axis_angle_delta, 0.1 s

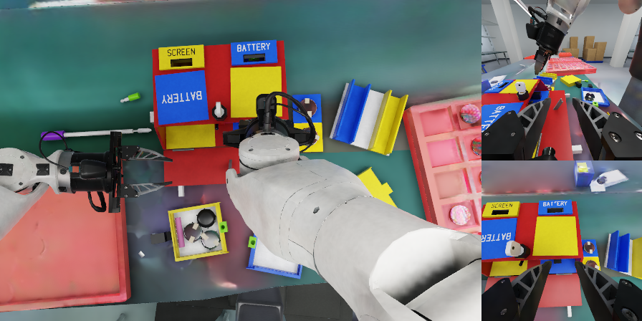R 435 -9 165, 48 2 -88, 1 -100 -1, 41. L 344 180 175, 0 -97 -26, -100 0 0, 38. Camera 301 -1 868, 9 5 -99, 0 -100 -5

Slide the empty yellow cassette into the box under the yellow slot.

right position: 0.8 -6.4 -0.9; rotation: 0.21 0.32 -0.92 11.8; gripper: 4.2
left position: 0.0 0.0 0.0; rotation: 0.79 -0.23 0.57 0.1; gripper: 3.9
